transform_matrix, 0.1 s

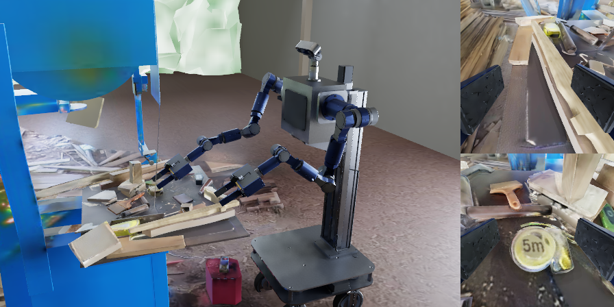R 748 -129 59, 87 6 -50, 7 -100 0, 85. L 566 294 141, 86 -6 -50, -7 -100 1, 72. Camera 1030 1677 860, -32 -88 -34, -94 34 0
right matrix: 0.496 0.073 0.865 0.748 0.033 -0.997 0.065 -0.129 0.868 -0.003 -0.497 0.059; gripper: 0.085
left matrix: 0.498 -0.065 0.864 0.566 -0.028 -0.998 -0.059 0.294 0.866 0.005 -0.499 0.141; gripper: 0.072

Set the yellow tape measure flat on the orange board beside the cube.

right matrix: 0.500 0.086 0.861 0.747 0.041 -0.996 0.076 -0.132 0.865 -0.003 -0.502 0.046; gripper: 0.086
left matrix: 0.502 -0.068 0.862 0.567 -0.026 -0.998 -0.064 0.292 0.864 0.009 -0.503 0.142
